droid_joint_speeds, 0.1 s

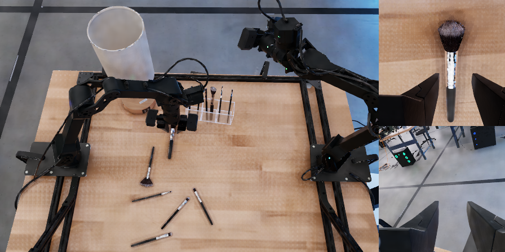R joints -45 85 68 -4 15 30, 359 -159 301, 83 46 -32, 33 -86 -38, 25. L joints 22 119 88 -60 7 -63, 112 96 42, -13 0 -99, -11 -99 2, 30. Camera -326 35 1025, 42 0 -91, 2 -100 1

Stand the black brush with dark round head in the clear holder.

[0.00, 0.00, 0.00, 0.00, 0.00, 0.00, 0.68, 0.01, 0.04, -0.10, 0.15, 0.00, -0.08, 0.61]
